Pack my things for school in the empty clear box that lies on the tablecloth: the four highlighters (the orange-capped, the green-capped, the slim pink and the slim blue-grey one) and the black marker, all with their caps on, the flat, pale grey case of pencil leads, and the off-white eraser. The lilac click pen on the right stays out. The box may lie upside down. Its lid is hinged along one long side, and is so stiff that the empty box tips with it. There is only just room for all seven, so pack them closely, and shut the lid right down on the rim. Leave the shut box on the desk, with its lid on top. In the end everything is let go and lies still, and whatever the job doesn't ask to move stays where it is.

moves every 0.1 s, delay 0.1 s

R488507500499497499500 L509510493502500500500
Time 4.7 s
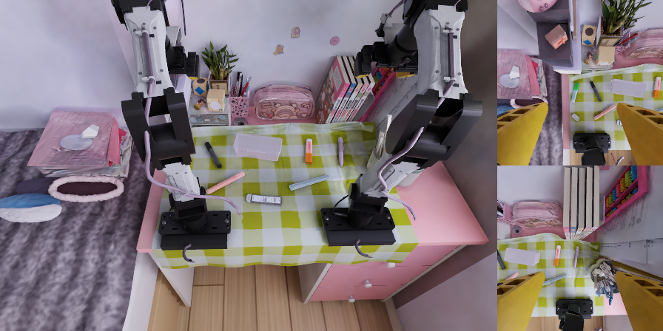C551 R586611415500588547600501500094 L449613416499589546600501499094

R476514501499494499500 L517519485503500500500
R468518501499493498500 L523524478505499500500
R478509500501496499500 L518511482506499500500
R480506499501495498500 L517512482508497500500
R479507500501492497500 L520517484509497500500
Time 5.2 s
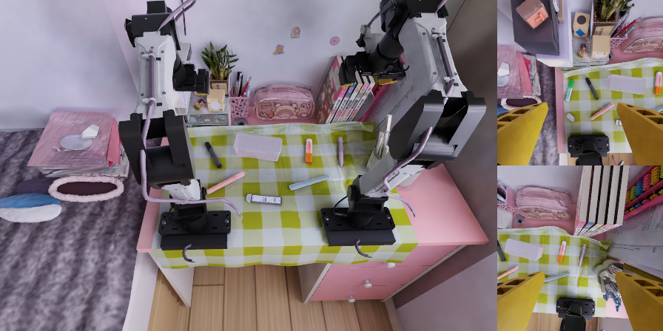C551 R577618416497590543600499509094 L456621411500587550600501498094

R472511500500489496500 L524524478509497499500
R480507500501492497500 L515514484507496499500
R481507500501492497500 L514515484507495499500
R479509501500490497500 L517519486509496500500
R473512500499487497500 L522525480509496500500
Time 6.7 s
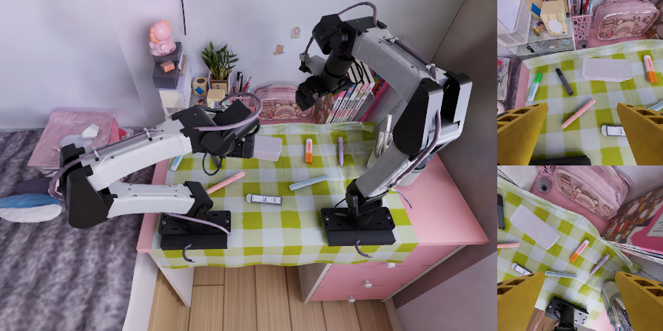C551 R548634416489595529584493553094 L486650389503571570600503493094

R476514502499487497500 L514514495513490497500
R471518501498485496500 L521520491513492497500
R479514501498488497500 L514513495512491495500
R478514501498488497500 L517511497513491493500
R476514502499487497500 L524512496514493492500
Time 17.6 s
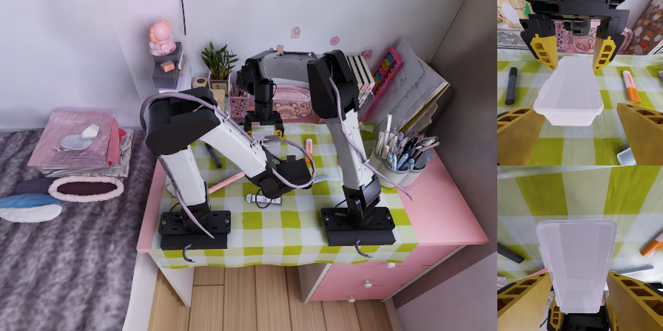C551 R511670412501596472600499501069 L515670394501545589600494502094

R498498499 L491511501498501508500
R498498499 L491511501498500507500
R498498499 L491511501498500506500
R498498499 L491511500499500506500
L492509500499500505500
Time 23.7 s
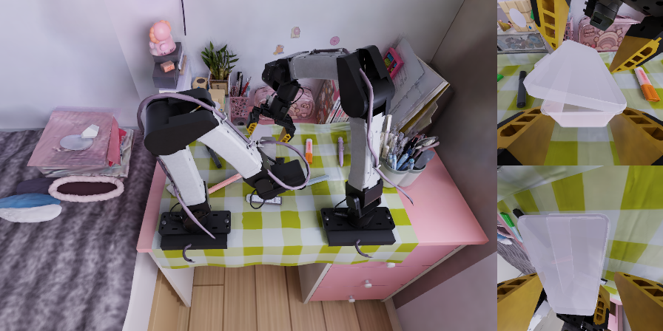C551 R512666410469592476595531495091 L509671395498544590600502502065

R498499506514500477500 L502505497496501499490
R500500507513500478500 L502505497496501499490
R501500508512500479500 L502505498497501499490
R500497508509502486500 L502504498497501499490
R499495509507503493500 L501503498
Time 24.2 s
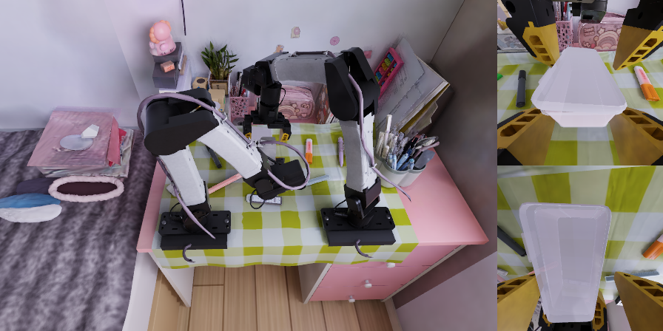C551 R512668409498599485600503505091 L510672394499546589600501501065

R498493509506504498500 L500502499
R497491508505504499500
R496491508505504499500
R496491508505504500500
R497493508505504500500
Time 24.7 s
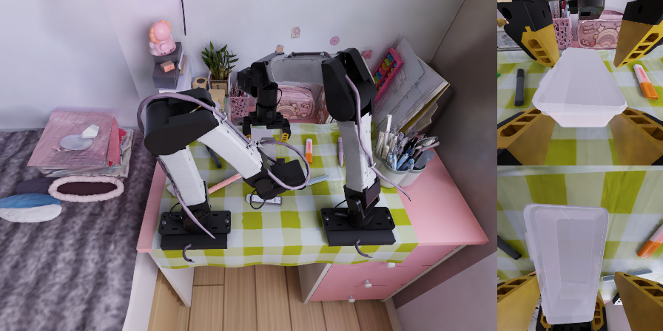C551 R513667409500599487600500504091 L510673394499546589600501501065

R497495505503503501500
R497496504502502501500
R497497503
R497498501
R498499499
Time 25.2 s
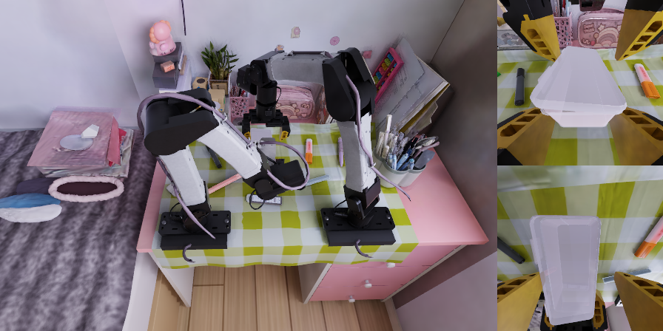C551 R512666411501599490600500501091 L510673394499547588600501501065

R498499499
R499499498
R498499499
R498500499
R498500499
R499500498
R499500498
R499500498
hold
R503498499
R508497500
R510490501
R512483502
R517475504
R522470506
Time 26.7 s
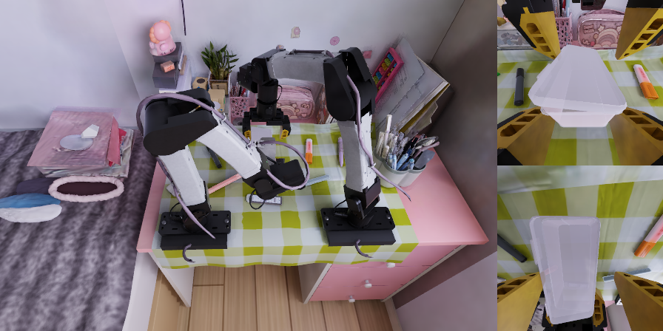C551 R513664411499599488600501501091 L510673394499547588600500501065

R529471507
R533474507502498498500
R540482505502498497500 L499498501
R544487504502498496500 L498498501
R545494502502498496500 L499497502
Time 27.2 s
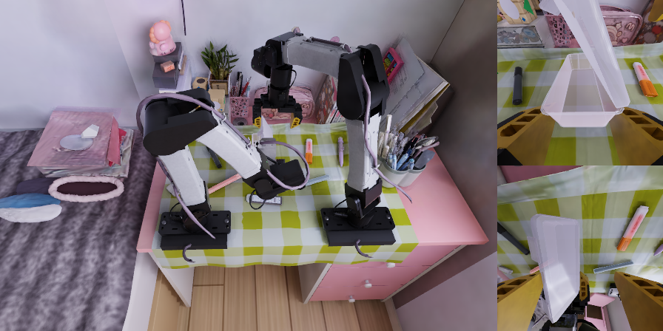C551 R523654414496599489600504499091 L510673394500547588600501500065

R543501499501497496500
R538507496500497496500
R534510494500497497500
R527511495501497498500
R522510495501497498500 L501502499
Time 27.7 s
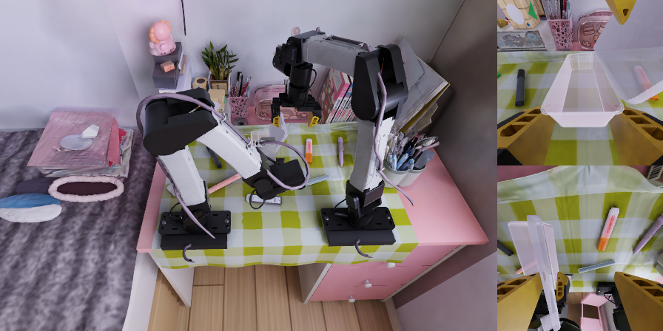C551 R536655414498599489600502500091 L510672394499546589600501501065

R515505497502498498500 L501501499
R511501498502498499500 L501501499
R505487502507499502500 L502501499
R501476506512499504500 L502501499
R500479505511500504500 L502501499
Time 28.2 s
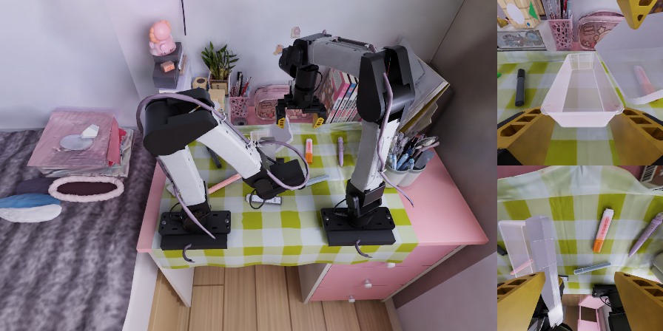C551 R538654414497600493600504501091 L510672394499546589600500501065

R501487504507500502500 L502501499
R501495502504500500500 L502501499
R501498502 L502501499
R502498502 L502501500
R502498502
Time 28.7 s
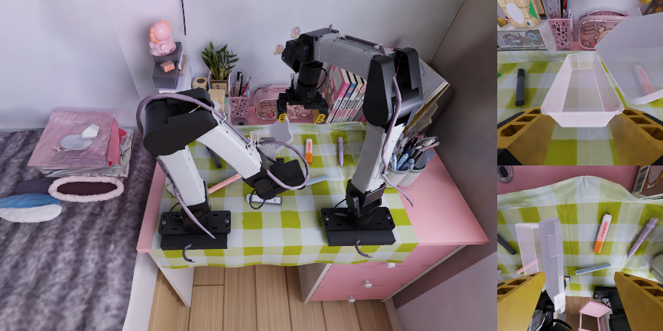C551 R538651415495600498600505501091 L510673394499546589600500501065

R502498501
R502498500
hold
hold
hold
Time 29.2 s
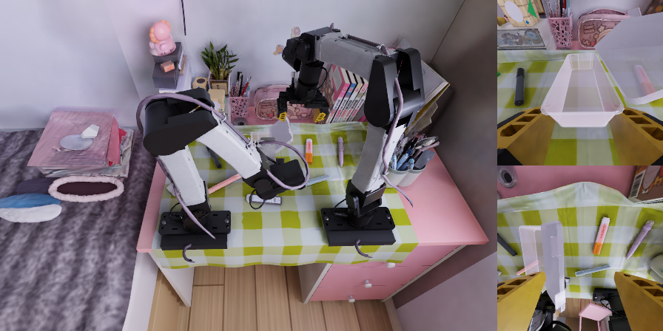C551 R538650415495600501600505501091 L510673394499547588600500501065

R500502499
R500502499
R500502499
R501502499
R501502499
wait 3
R512507505501501498460 L501506496
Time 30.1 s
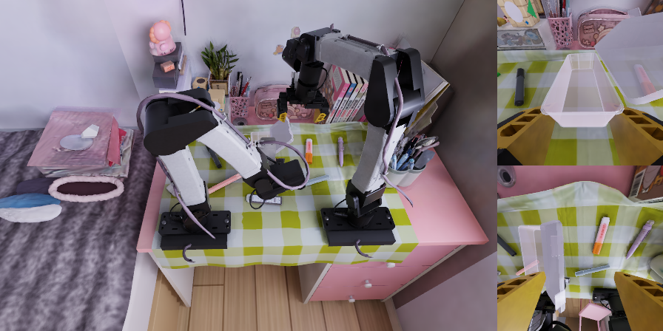C551 R538650415495600500600505501091 L510673394499547588600501501065

R524514510503503497460 L502513492499499500490
R532516512504504495468 L502516491
R529522514506505493486 L504515490499499497490
R523528516509505491494 L503514489499499496490
R520533516508507489500 L503515489498499496490
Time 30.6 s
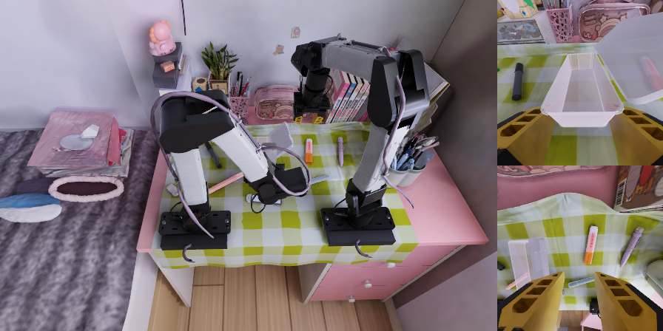C551 R546659421499600509600501496039 L510678393496546588600504502065

R517523509505506491500 L503514490497500496490
R515522508504507491500 L502515490495500496490
R512525508504508492500 L501516490494500497490
R511527507504508492500 L501518490494501498490
R510526505502507492500 L501518490493501498490
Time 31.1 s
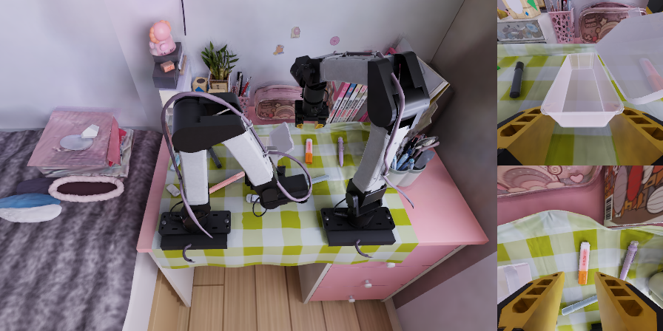C551 R550668425509598520599494489039 L510679392495543590600503504065

R509523503501506493500 L500518490493501498490
R507520503500505494500 L500518491492501497490
R505518502500504494500 L500518490491501497490
R504515501499504495500 L500518490491501497490
R502512499499503496500 L500521490491501497490
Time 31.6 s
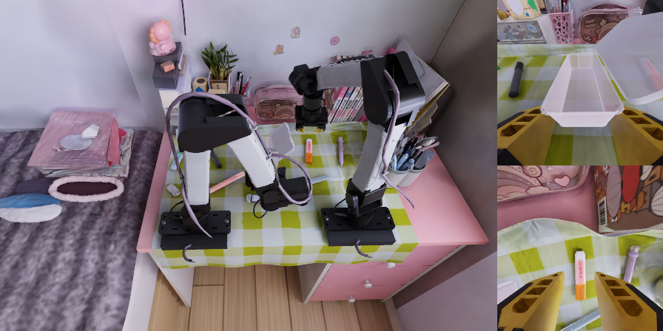C551 R552673427515596522598489483039 L511679392495542591600503504065

R501509499499502497500 L500524490491501498490
R500508498498501498500 L499526490490501498490
R500508498498500498500 L498525489490502498490
R499508498498500498500 L498523489489502498490
R499507498 L497522489489502499490
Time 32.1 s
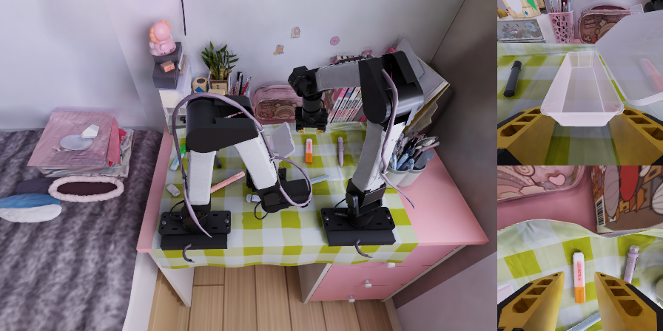C551 R553675427517596522598487482039 L512681393495540592600502505065

R500504499 L496522488489502499490
L496522488489502499490
L496521488488502499490
L496520489489502499490
L496518490489501500490
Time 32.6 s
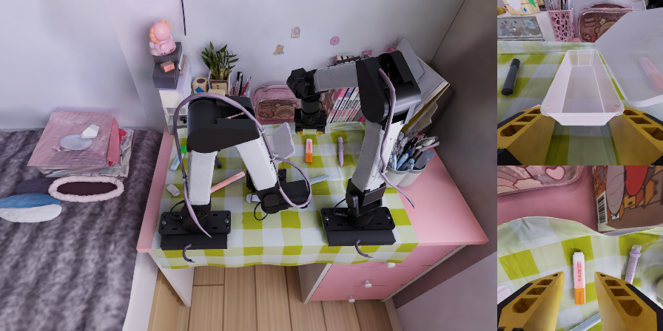C551 R553675427518596521597486482039 L511682392496541591600501504065

L497516492490501500490
L499513494492501500490
L499509496494501501490
L499505498497500501490
hold
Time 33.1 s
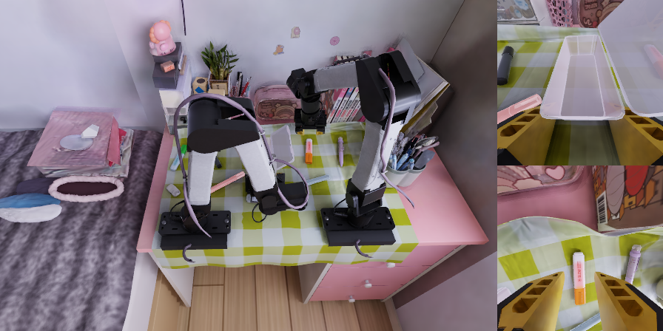C551 R553676427518596521597486482039 L511687390497550587600500503065

L500498501
L500497502
L500497502
L500497501
L500497501
R501512497498499499500 L501497502502500500514
R501525494495499498500 L501497502502500500514
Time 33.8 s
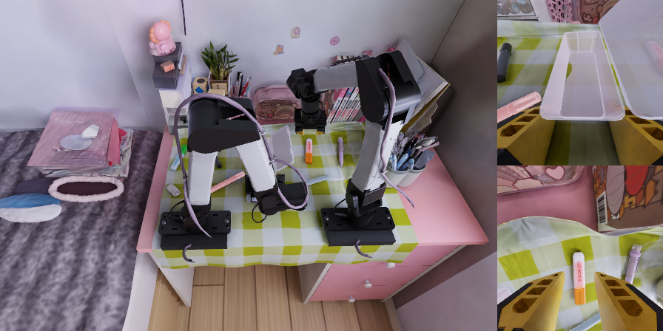C551 R552676427517596522597486482039 L511687389497550586600500503065

R502533493493499497500 L501491491502500500512
R503534495493498497500 L500483481503500500500
R501520498496498498500 L502473474502499499500
R501508498497499499500 L506464474501497494500
L514464482502496488500
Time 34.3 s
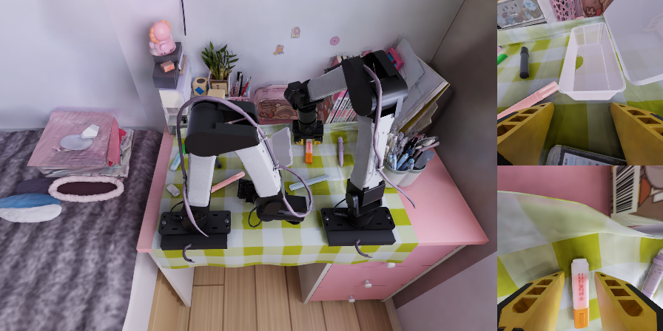C551 R553687426520597515597482483039 L504684380488553584598519502077

L515462486499493488500
L509461487495492496500
L504460485491491498500
L502462484488492499500
L495465485485493499500
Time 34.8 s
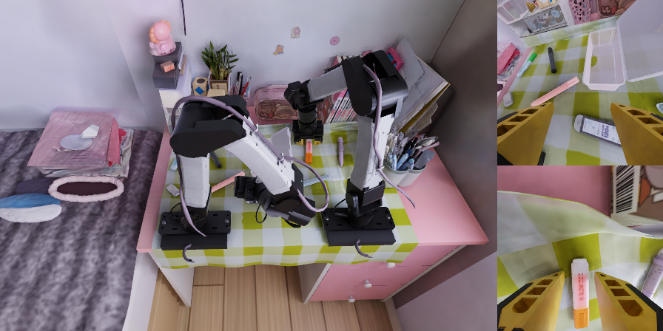C551 R553687426520597515597482483039 L501671373472560575595528513077

L490466486483495500500
L483469489481496499500
L478472492480498500500
L485479498486501498500
L483483502487503497500
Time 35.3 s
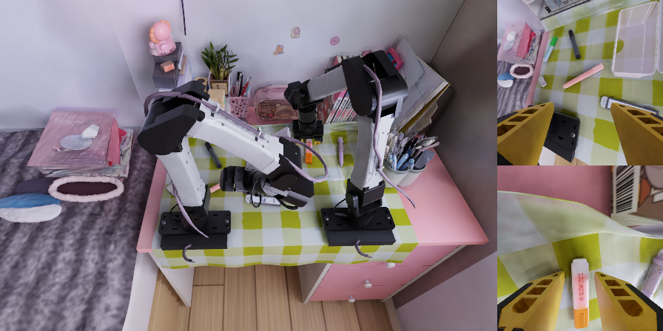C551 R553687426520597515597482483039 L490661366461576552592536516077

L477484505486504497500
L475484507488505498500
L470490509488507498500
L464494512488508498500
L460494514488509497500
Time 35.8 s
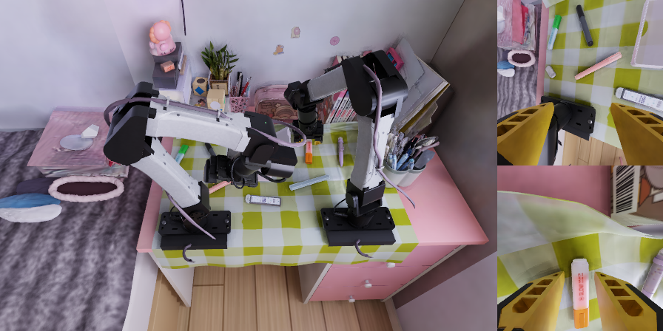C551 R553687426520597515597482483039 L479658366464588532593533514077

L460496517491513496500
L459500518492516497500
L459501520494518496500
L470500517496520499500
L469502517497524501500
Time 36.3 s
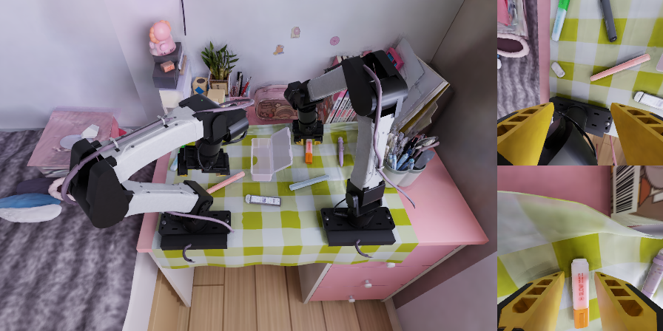C551 R553687426520597515597482483039 L463659371478596519597520513077

L466505520498523500500
L459507521499522499500
L470504514499524501500
L474506515500526501500
L472510520502524500500
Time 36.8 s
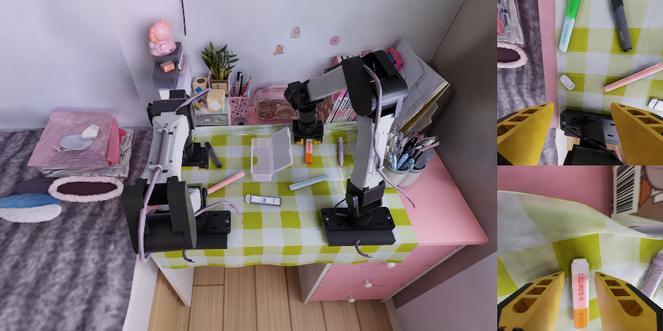C551 R553687426520597515597482484039 L452662378489597520599511503077

L465513523503521499500
L475510514502519500500
L479511517504518501500
L477512524508517502500
L473515526508514502500
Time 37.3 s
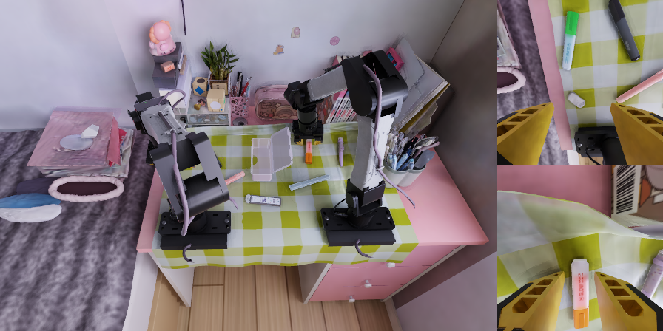C551 R553687426520597515597482484039 L442668388500597526599503490077

L480512517506512502500
L487510515506511504500
L490509516507509505500
L491509515506507505500
L492508512505506505500
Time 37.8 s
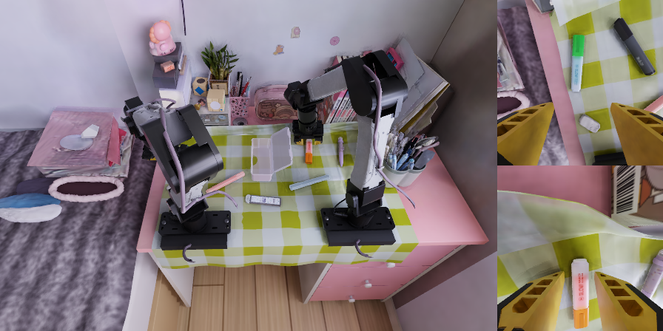C551 R553687426520597515597482484039 L438673396505594535598502480077

L492506510504505506500
L491505508504504506500
L491504507503503506500
L491503507503503506500
L491503507503503506500
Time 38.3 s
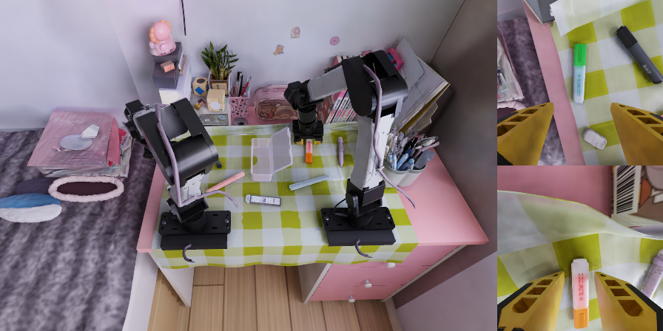C551 R553687426520597515597482484039 L437676400506592539598503479077

L492503507503504506500
L493502504501503506500
L493500502501503507500
L493499501501503507500
L492499501501502507500
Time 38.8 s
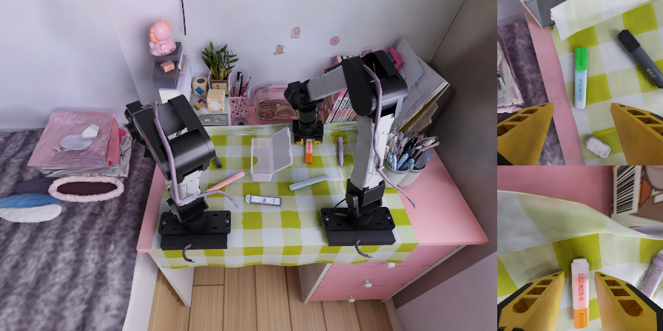C551 R553687426520597515597482484039 L437678402507591541597503478077

L492498501501502507500
L492498501501502507500
L493498500500502506500
L494498499500501505500
L495498500500501504500
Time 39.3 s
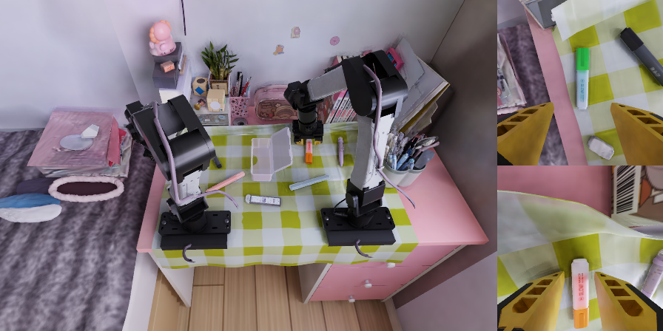C551 R553687426520597515597482484039 L436678402505591541597506476077

L497498500
L498498501
L499498501
hold
hold
